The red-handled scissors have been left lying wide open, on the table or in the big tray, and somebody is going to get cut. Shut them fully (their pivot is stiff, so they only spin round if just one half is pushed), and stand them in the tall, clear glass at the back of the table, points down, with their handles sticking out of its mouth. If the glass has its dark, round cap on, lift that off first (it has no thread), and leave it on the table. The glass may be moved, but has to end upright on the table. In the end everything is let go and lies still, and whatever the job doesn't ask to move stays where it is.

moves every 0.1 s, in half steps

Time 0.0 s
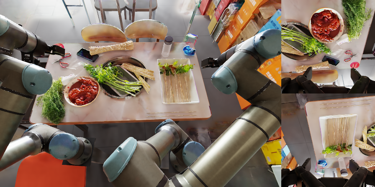C563 R587642358501590544400499506088 L403639372500589546400499503088

R494504517
R488510534
R474522570
R466530592
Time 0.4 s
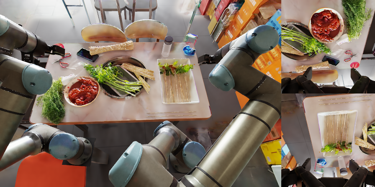C563 R584644367501590544400499506088 L403639372500589546400499503088

R454536616
R454538620500502500500
R453540626500504500500
R455542627498506499500
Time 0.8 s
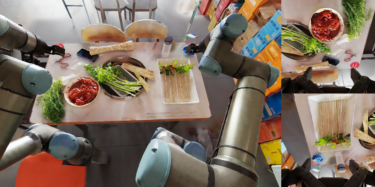C563 R576651389502590544400499507088 L403639372500589546400499503088

R455544627498506499500
R455544627
R456548625500506500500
R456548625500506500500
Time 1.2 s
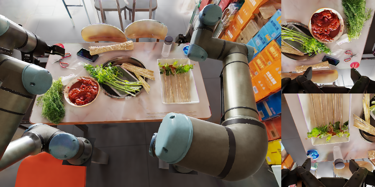C563 R568660412504590543401499511088 L403639372500589546400499503088

R457554624498508499500
R459554623498506499500
R462562622498508499500
R463564620498508499500
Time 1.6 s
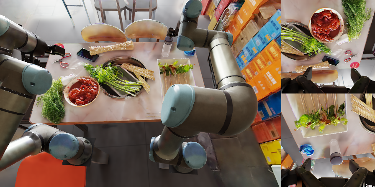C563 R561668432506590542401500515088 L403639372500589546400499503088

R467572616498508499500
R471576613500508500500
R482578591
R486574573
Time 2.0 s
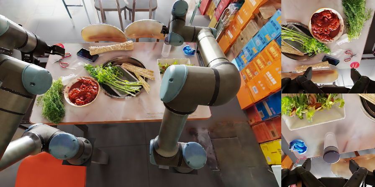C563 R556683454508590542402500520088 L403639372500589546400499503088

R496556545
R497540530
R501520512
R500510504
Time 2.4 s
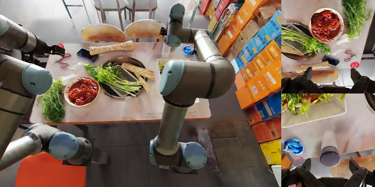C563 R555690459508590542402500520088 L403639372500589546400499503088

hold
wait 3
R501506507
R502512514
R505530522
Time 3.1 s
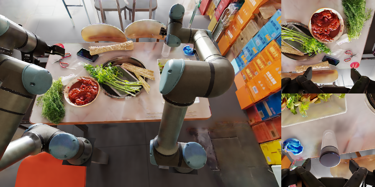C563 R555692460508590542402500520088 L403639372500589546400499503088

R505544525
R505550525
R504548524
R505534518
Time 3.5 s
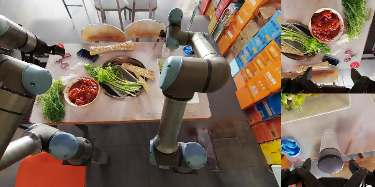C563 R556700464508591542402500520088 L403639372500589546400499503088

R503526513
R501512507500500500483
R500508504500500500483
R501502503500500500460
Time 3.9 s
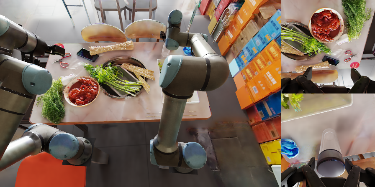C563 R556703466508591542402500520070 L403639372500589546400499503088

R501502503500500500469
R499502502500500500471
R499500502500500500479
R500500500500500500479
R500500500500500500479
R500492500
R500484500
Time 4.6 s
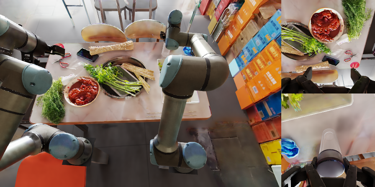C563 R556702466508591541402500520061 L403639372500589546400499503088

R500462500
R500440500
R500436500
R500444500
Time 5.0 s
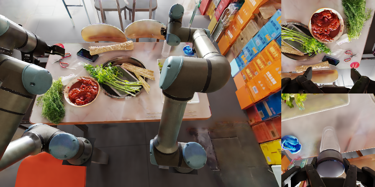C563 R556694466508591541402500520061 L403639372500589546400499503088

R499466502
R499482502
R500494500
R500496500
R500496500
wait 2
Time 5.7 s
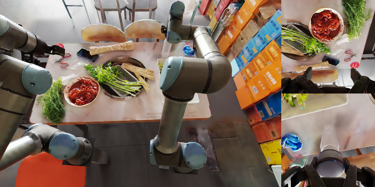C563 R556691466508591542402500520061 L403639372500589546400499503088

hold
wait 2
R487496503
R474494507
R443492516
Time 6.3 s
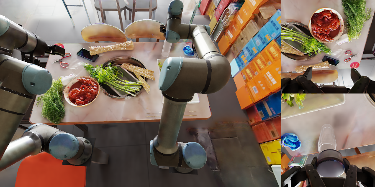C563 R554690466509590542402500520061 L403639372500589546400499503088

R420496523
R399504528
R395514528
R403544526
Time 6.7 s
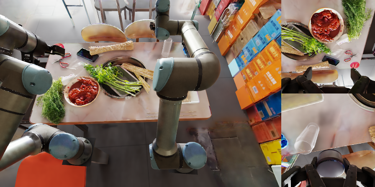C563 R538689471509590542402500520061 L403639372500589546400499503088

R411566523
R438594516
R456606512
R479618505
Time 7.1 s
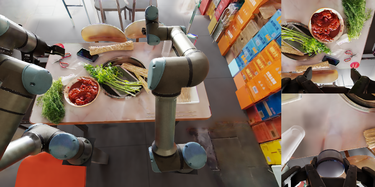C563 R525705475508590542402500520061 L403639372500589546400499503088

R486620502
R494616499
R496610498
R498592499
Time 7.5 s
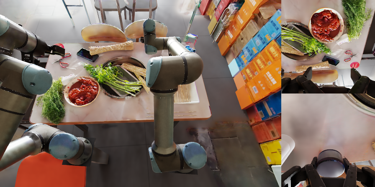C563 R523725475508590542402500520061 L403639372500589546400499503088

R501578498
R499556497
R499544497
R501528498
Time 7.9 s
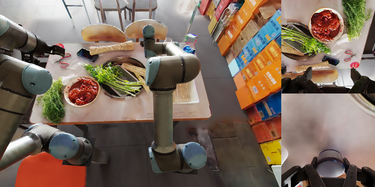C563 R523733475508590542402500520061 L403639372500589546400499503088

R501520498
R501514498497500501514
R501512498497500501509
R501510498497500501527
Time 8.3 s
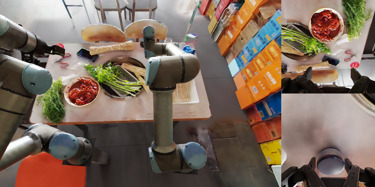C563 R523735475508591541402500520071 L403639372500589546400499503088

R500508500500500500519
R500508500500500500515
R500506500
R501504498
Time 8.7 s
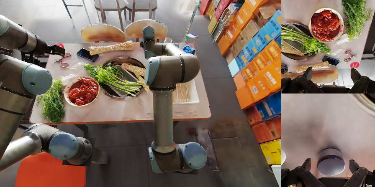C563 R523736475508591542402500520088 L403639372500589546400499503088

hold
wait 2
R498482490 L490510515
R497464483 L480522531
R494420466 L461546561497502501500
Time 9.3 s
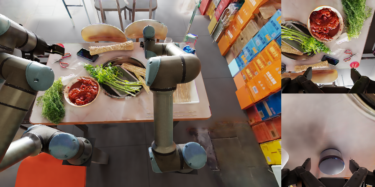C563 R523733472508591541402500520088 L401641376500589546400499503088

R493392456 L449562582496506500500
R495366442 L437578601491512500500
R499360439 L435582604487518500500
R507358436 L435584604483526503500
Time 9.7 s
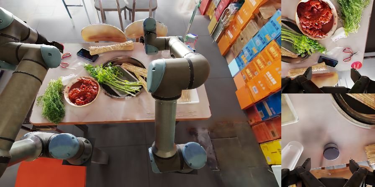C563 R523710462508591541402500520088 L390655394504591540401499512088

R512360435 L436584602480532504500
R524364429 L438588599478540505500
R532366426500498500500 L439590597478544505500
R545376422 L439594592479552507500
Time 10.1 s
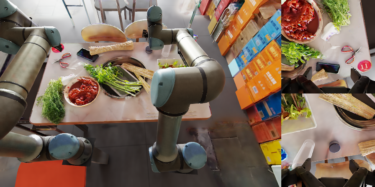C563 R527686449508591541402500519088 L378672412509596525407499538088

R553382419500496500500 L441594592479556510500
R568394413502496501500 L444596586481562511500
R574400409502494501500 L446598583483566512500
R586416407 L450598574485572513500
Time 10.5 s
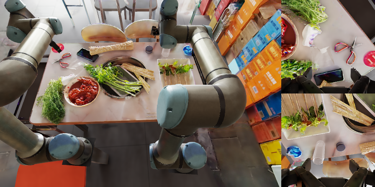C563 R540668433507591541401500517088 L368689428510599510430500571088

R592426405501496498500 L455598569486576515500
R600442402 L458600562490580515500
R601448403 L460602558493582514500
R606460403500498500500 L464614554496568512500
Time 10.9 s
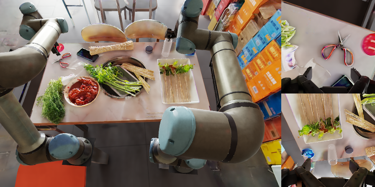C563 R558657415507591541401500515088 L361708440503600501473500596088

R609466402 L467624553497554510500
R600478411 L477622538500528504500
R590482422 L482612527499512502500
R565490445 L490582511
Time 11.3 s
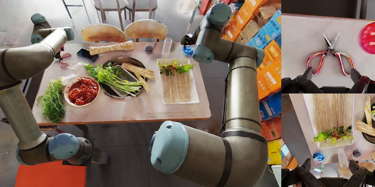C563 R576654400506591541401500515088 L357729446500600500491500600088

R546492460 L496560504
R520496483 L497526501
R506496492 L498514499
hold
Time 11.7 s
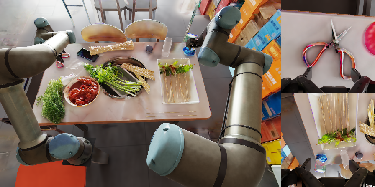C563 R580653396506591541401500515088 L356734447500600500491500600088

hold
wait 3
L493504496500504500500
L487506496500508500500
L480506495500524500500
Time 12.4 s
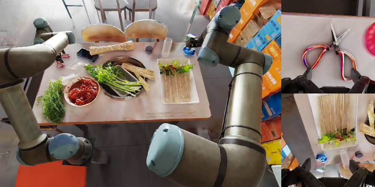C563 R580653396506591541401500515088 L355735446500600500495500600088

L480508495500536500500
L484510497501542498500
L487514498501538498500
L494522499500522500500
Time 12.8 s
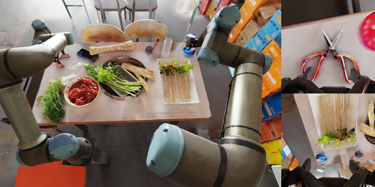C563 R580653396506591541401500515088 L352737445500600500519500598088

L496526498500508500500
L500522500
L502516501
L500510500
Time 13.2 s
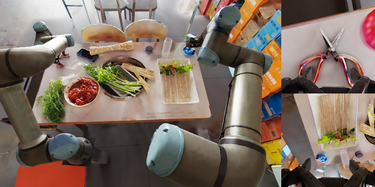C563 R580653396506591541401500515088 L351741445500600500520500598088

L500508500
L500506500
L502506501
L500500500500500500492
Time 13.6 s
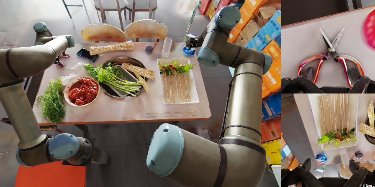C563 R580653396506591541401500515088 L351742445500600500520500598088

L500494500500500500492
L501490498500500500482
L502488501500500500489
L502488501500500500478
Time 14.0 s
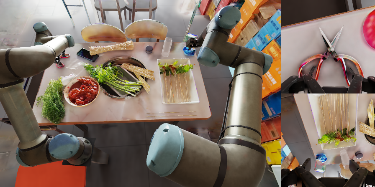C563 R580653396506591541401500515088 L351741445500600500520500598070

L502490501500500500486
L501488503500500500474
L500490500500500500484
L502490501500500500469
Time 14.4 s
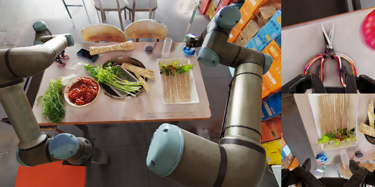C563 R580653396506591541401500515088 L351740445500600499520501598046

L502492501500500500478
L502494501500500500460
L502496501500500500471
L501496503502500501474
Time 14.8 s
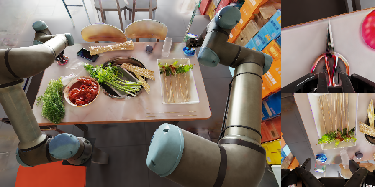C563 R580653396506591541401500515088 L351739445500600499520501598023

L502496501502500501477
L500488500500500500477
L500480500500500500477
L499458502
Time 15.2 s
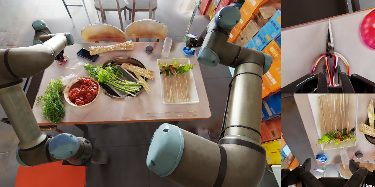C563 R580653396506591541401500515088 L352737445500600499520501598023

L499444502
L499444502
L499456502
L499476502
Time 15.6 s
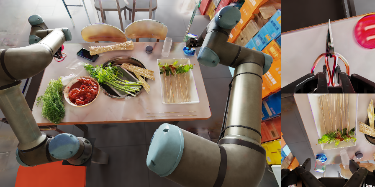C563 R580653396506591541401500515088 L352728445500600500520500598023

L499488502
hold
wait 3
L502476501
L504454500
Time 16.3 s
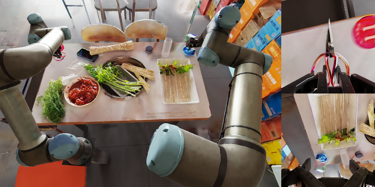C563 R580653396506591541401500515088 L352725445500600500520500598023

L528412503
L549390504499498497490
L581380509498494490490
L598390508499490484490
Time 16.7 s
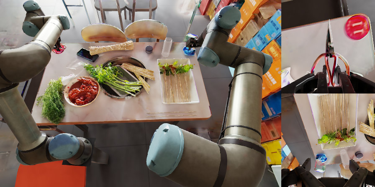C563 R580653396506591541401500515088 L362706446504600499518500598023

L618406509498486477490
L626416511498482472490
L632430512496478467490
L637436512500478464490
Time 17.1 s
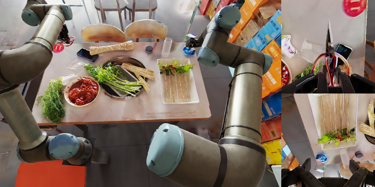C563 R580653396506591541401500515088 L382692448519598499508499600023

L641444512500478464490
L643448513502480465490
L645456514502480465490
L645458514503480466490
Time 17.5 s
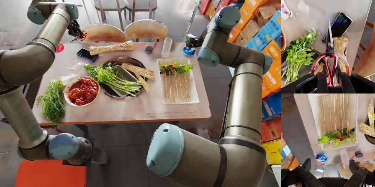C563 R580653396506591541401500515088 L411681451543590505492498600023

L648464513505482467490
L648466513507482468490
L648470513507482468490
L648470513506482470490
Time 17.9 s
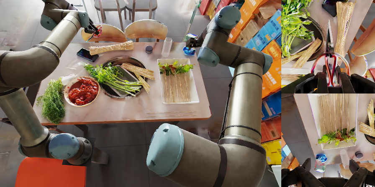C563 R580653396506591541401500515088 L438675454559579515480497598023

L650474512508484470490
L650476512509484469490
L650480512511484470490
L649482514511484470490
